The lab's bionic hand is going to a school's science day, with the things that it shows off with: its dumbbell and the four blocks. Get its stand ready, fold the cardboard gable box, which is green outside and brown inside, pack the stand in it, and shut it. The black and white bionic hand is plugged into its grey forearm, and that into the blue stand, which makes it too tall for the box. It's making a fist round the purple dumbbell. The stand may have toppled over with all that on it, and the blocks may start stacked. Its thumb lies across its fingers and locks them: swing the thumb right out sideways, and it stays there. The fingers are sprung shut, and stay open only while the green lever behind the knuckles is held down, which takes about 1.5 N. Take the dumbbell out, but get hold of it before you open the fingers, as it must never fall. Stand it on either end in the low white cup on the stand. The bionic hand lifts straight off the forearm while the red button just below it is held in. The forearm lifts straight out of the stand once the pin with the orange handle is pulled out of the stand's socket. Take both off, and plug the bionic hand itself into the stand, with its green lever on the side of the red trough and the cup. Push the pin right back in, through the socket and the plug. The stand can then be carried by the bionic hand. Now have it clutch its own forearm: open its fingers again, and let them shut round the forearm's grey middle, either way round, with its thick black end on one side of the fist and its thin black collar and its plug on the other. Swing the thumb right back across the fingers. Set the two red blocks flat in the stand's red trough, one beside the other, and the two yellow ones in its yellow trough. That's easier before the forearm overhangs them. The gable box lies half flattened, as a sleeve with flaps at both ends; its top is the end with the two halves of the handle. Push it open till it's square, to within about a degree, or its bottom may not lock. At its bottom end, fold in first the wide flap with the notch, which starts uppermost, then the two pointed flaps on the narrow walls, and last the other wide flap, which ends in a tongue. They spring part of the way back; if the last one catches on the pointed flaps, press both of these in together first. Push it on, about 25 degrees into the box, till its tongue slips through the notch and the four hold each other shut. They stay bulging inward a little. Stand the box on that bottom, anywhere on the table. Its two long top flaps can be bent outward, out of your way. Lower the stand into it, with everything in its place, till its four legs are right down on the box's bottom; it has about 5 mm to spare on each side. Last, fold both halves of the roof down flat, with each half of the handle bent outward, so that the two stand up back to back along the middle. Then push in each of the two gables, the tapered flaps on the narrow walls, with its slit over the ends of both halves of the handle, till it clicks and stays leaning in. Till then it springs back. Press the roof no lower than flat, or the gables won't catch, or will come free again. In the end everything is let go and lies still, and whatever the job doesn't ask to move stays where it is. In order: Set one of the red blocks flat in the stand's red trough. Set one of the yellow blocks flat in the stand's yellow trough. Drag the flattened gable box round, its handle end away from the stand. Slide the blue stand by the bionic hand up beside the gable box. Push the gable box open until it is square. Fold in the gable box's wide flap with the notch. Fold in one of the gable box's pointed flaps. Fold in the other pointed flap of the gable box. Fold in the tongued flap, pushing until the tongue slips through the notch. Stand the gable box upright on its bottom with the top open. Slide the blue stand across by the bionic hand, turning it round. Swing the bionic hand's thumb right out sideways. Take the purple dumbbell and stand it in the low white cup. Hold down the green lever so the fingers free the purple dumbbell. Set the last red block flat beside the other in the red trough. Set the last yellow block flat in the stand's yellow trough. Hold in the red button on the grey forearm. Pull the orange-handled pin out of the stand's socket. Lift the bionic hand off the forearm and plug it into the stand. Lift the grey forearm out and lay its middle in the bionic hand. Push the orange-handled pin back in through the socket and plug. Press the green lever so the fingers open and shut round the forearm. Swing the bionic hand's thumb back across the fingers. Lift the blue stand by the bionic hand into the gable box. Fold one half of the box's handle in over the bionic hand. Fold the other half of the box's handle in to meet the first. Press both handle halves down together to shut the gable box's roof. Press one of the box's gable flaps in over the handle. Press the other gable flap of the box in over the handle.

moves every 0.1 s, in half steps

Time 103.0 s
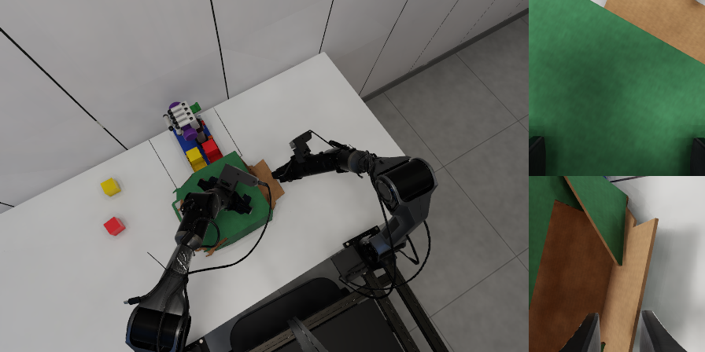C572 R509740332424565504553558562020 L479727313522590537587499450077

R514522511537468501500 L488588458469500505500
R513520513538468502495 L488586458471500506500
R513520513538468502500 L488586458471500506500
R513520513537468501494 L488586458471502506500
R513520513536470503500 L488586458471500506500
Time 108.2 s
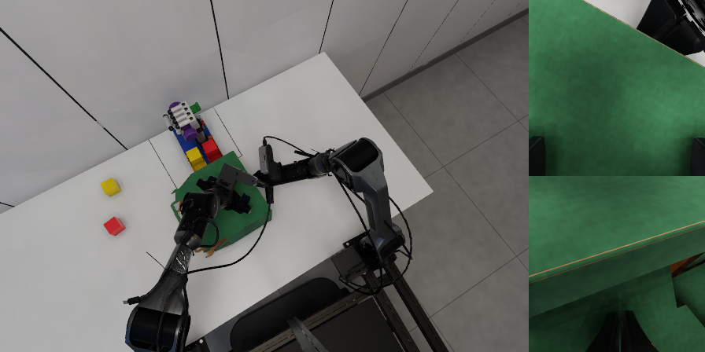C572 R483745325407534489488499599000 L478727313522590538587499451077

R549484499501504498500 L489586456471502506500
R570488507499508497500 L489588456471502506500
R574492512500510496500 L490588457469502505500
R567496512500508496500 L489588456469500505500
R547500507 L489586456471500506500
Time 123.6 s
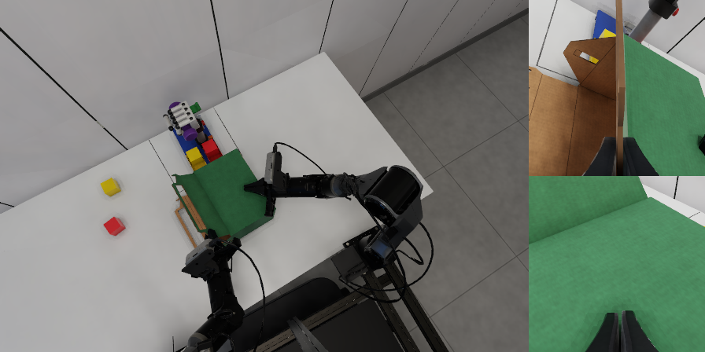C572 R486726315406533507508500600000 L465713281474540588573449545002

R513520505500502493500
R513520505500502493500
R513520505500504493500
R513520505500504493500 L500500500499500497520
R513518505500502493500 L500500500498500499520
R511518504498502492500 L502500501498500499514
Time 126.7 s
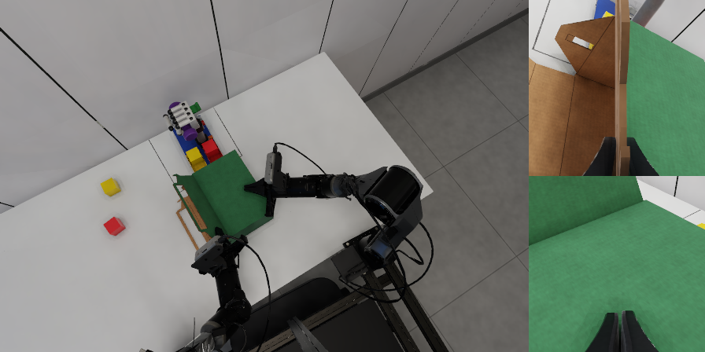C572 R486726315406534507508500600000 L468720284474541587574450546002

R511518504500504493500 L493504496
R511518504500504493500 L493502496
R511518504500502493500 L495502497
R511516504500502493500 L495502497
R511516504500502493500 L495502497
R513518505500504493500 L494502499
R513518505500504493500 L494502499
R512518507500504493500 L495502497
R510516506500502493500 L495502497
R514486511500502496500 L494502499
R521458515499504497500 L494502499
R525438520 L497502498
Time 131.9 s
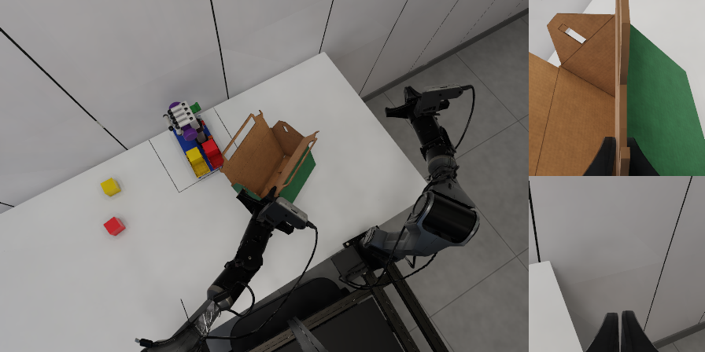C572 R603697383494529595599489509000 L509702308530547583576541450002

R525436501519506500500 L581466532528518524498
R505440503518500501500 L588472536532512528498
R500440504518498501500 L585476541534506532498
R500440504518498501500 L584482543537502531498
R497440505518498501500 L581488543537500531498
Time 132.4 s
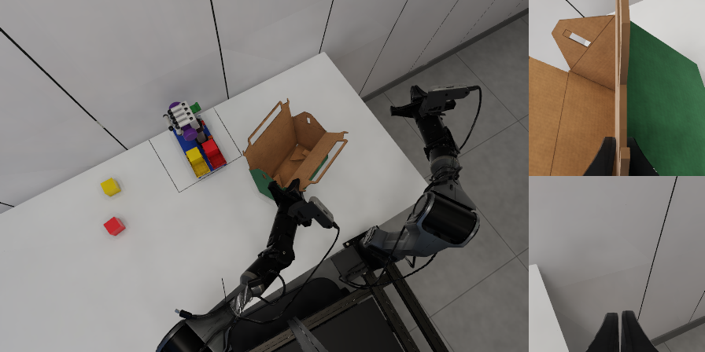C572 R606695382497527596599488506000 L525707315525540588558566453002

R495450504516496500500 L578496541537500529498
R494468503511496502500 L574498537534500525498
R497484501 L560492528529500517498
R500494500 L550490522523500512498
L542486520522500506498
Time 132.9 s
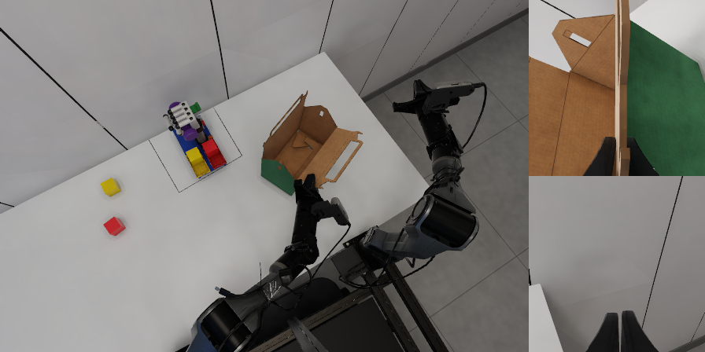C572 R605690383495522597599489507000 L535715321518531593542583464002

L538484518519500504498
L537486512515502502498
L534488509513502501498
L532488505510504499498
L528492503506504497498
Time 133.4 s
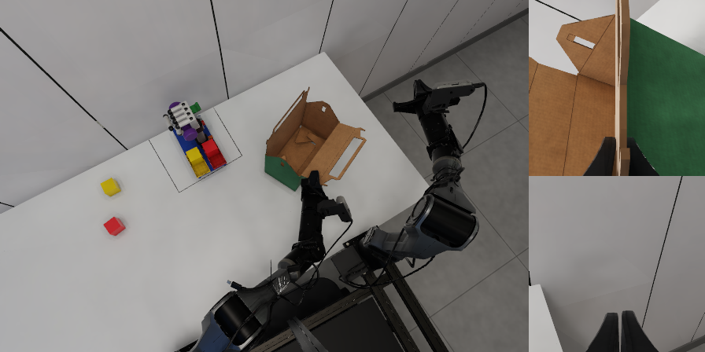C572 R605690383495522598599489507000 L538717324515525596537588471002

L526494499506504494498
L524498498504504493498
L524502495504504493498
L524500495502504492498
L522498494500506493498
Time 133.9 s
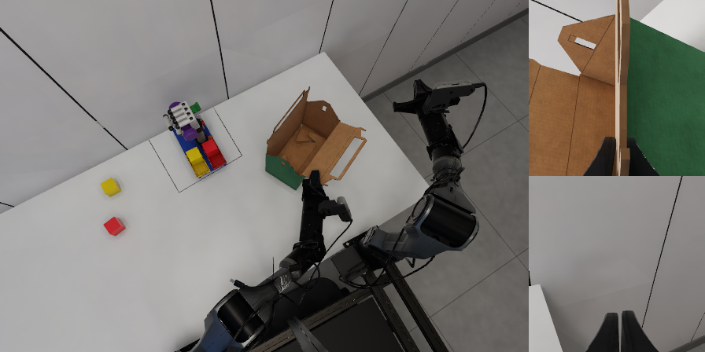C572 R605690383495522598599489507000 L538718324515523596536590473002

L522496494499504490498
L522496494499504490498
L522496494499506490498
L522496494499504490498
L519498495499504490498
L518498497498504492498
L514498496499504495498
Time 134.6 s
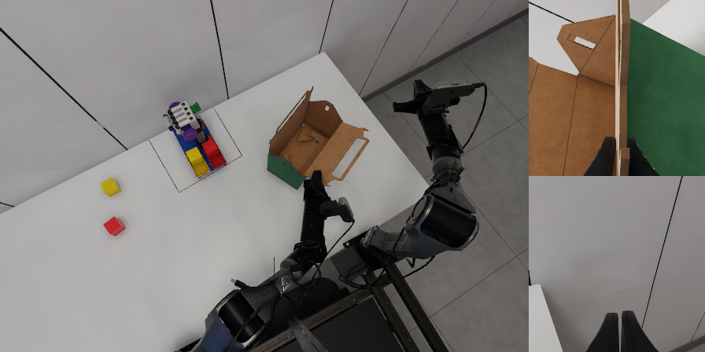C572 R605690383495522598599489507000 L540718324516523596537589473002

L508498498
L505500499
hold
hold
hold
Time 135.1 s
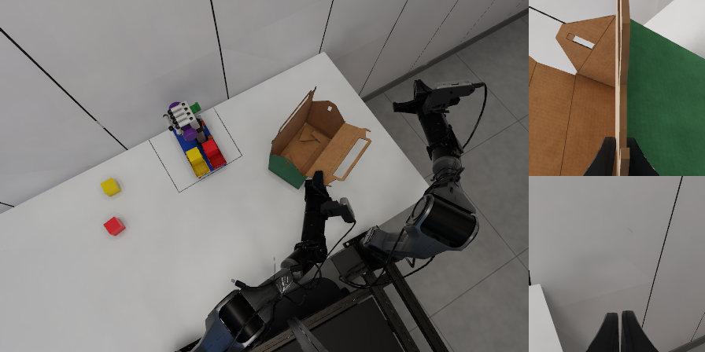C572 R605690383495522598599489507000 L541718324517523596538588472002

hold
hold
L500500500500500500522
L500500500500500500522
L497498501502498501515
L495488501
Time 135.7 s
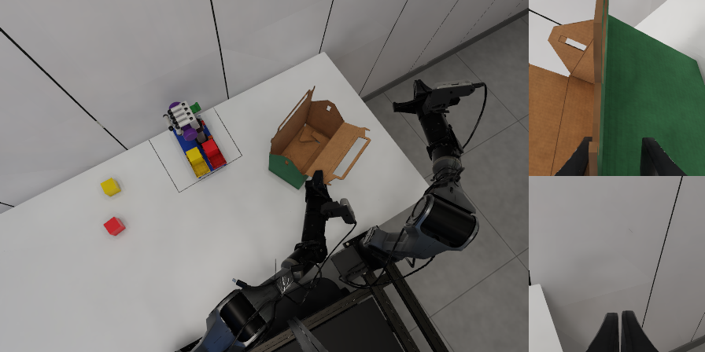C572 R605690383495522598599489507000 L542720323519524595539587470024

L494486503
L494486503
L494488503
L488484474
L484480444
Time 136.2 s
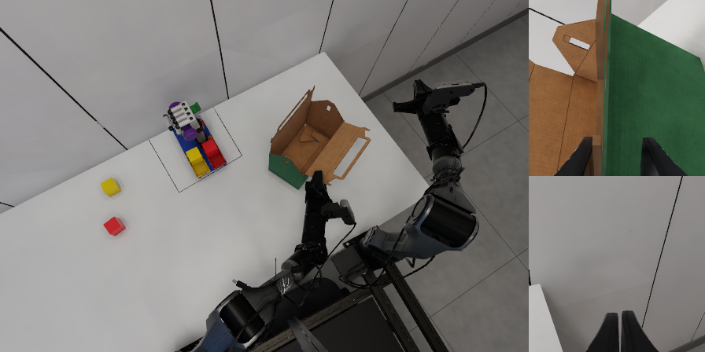C572 R605690383495522598599489507000 L541719321517523596537588472024

L485482442
L483478434499500495500
L476476430498500492500
L475480444498500492500
L460480477493502480505
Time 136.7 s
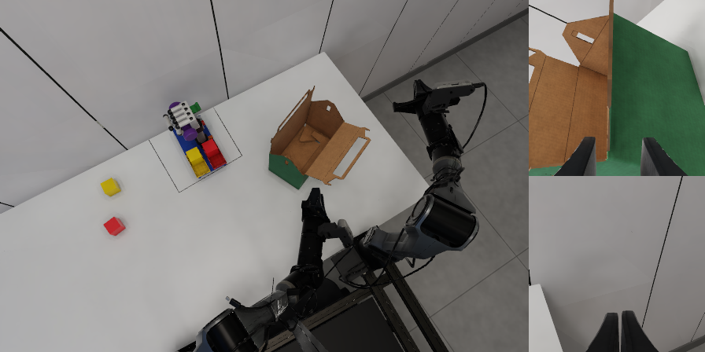C572 R605690383495522598599489507000 L538715308519524595539587470025

L444484509487506467505
L432484525481508458507
L428484532477506456505
L429484530477506456507
L430486528474504457505
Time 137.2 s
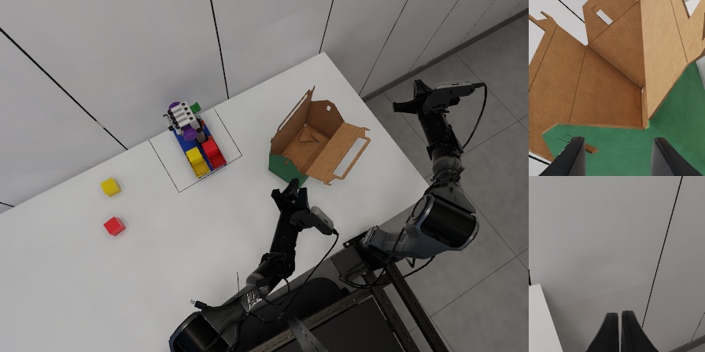C572 R605690383495522598599489507000 L524711314528528592561569460036

L428488527472502458507
L427490529471498459505
L423490529470494461507
L420490529468492465505
L443490522478494475500
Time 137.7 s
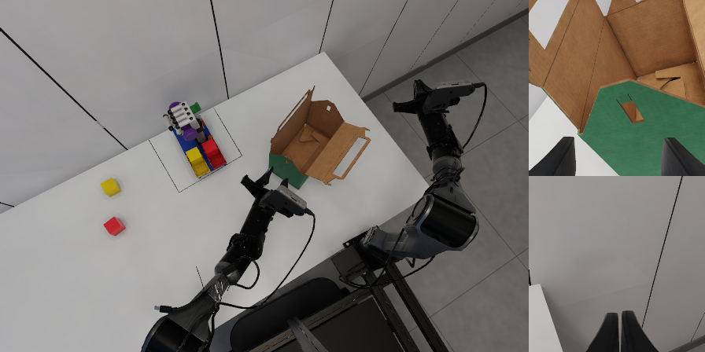C572 R605690383495522598599489507000 L509708321534537586578541452046

L443486522478490478506
L435482527478486478506
L445484523479488481500
L434482526479482481506
L427480529478478482506
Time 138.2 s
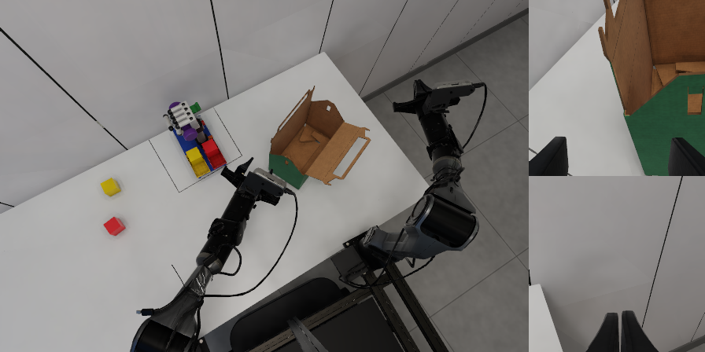C572 R605690383495522598599489507000 L498706326531545584586523455056

L440484523480480486500
L435482524480476486506
L426482526480468486506
L438486522485472491500
L431490526485466494505
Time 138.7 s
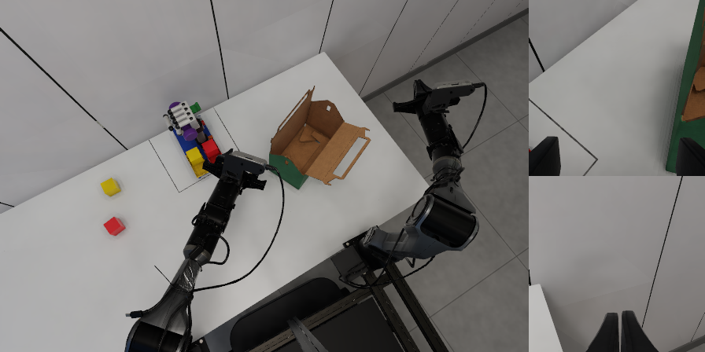C572 R605690383495522598599489507000 L486701332522552583595510469064

L423494529482462494505
L413494532483454493507
L409494532485450494505
L412492531490448494506
L413492530493448496500
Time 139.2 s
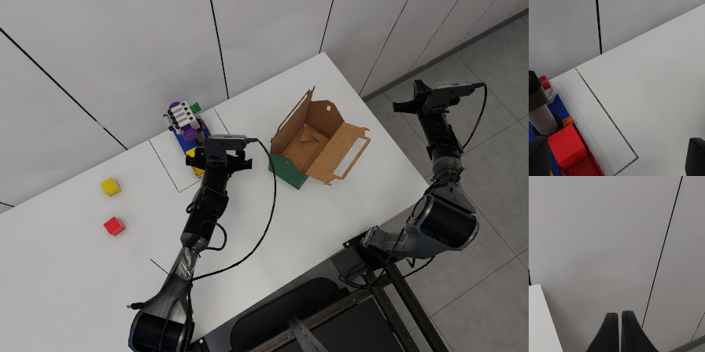C572 R605690383495522598599489507000 L472698339500558582600503498074

L416494527499448495506
L417494526502448497500
L440498515503462499500
L445496514504466500500
L448494513504468500500
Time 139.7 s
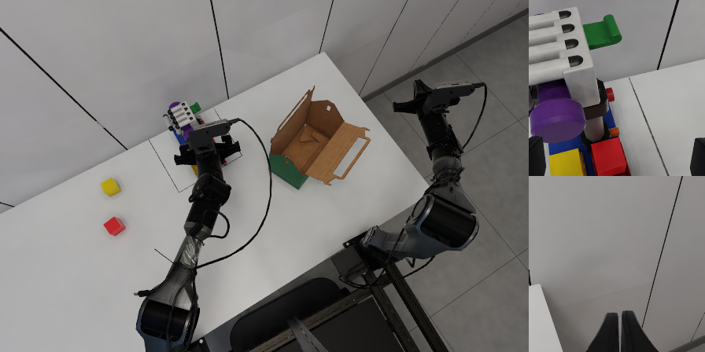C572 R605690383495522598599489507000 L460697343479556580597500525079

L448494513507468500500
L459496506504476500500
L464498506504480500507
L466498506503480502507
L466496506503480502500
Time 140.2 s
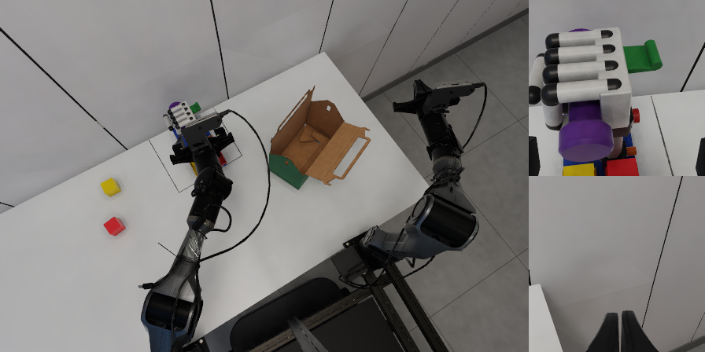C572 R605690383495522598599489507000 L455696346468553579592498539085

L467498504503480502500
L470498503503482502500
L470496503503482502500
L475498504503486502500
L481498500502490501500
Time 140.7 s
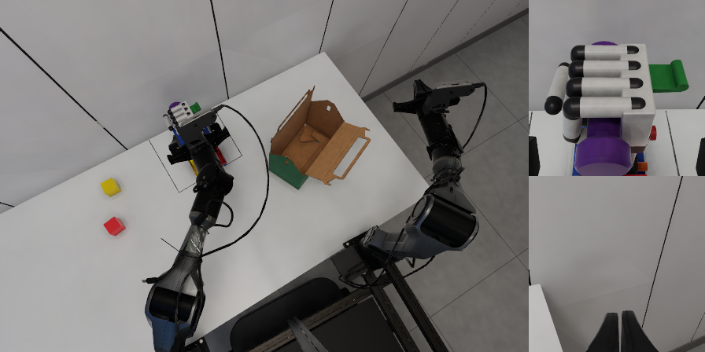C572 R605690383495522598599489507000 L451695347461551577588496547085

L485500498501494503500
L486500496501494503500
L488500497
L488502497
L490504497
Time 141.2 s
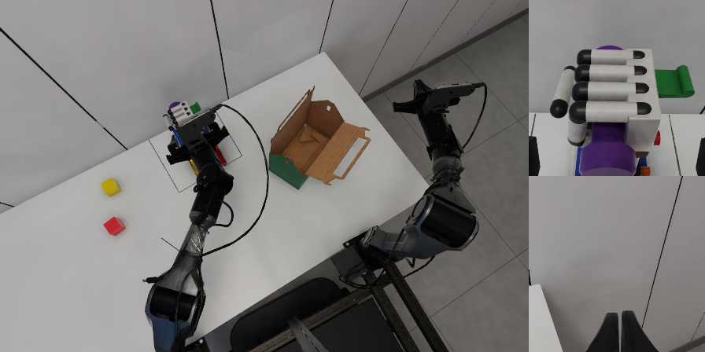C572 R605690383495522598599489507000 L450695347460550577587496548085

L492502498
L496502500
L496502500
hold
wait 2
L492508514
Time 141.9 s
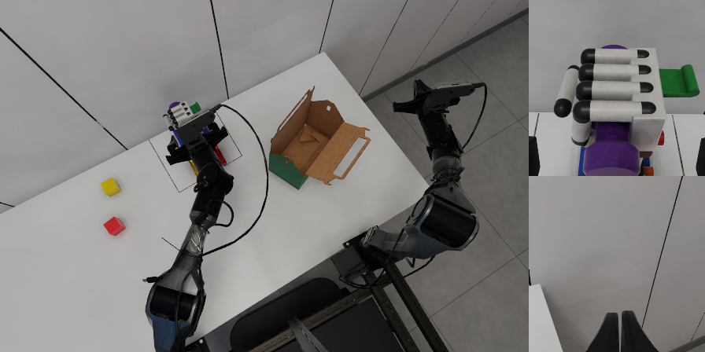C572 R605690383495522598599489507000 L450695347459550576587497549085

L486514524
L483516529
L485514529
L493506524
L498504522501506498494
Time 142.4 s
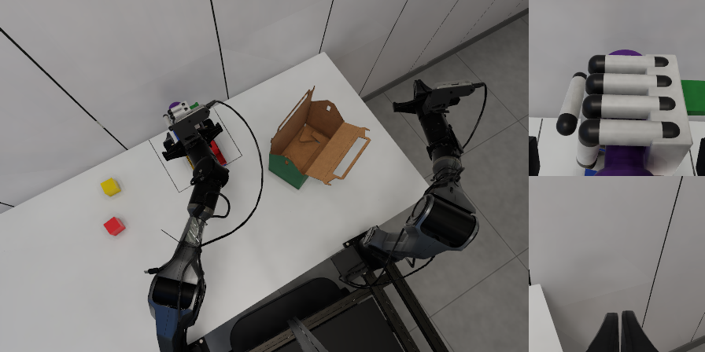C572 R605690383495522598599489507000 L445699351457550575586498551084

L501502522501506498494
L502504520501506498500
L502504520
L502504520
L504502516
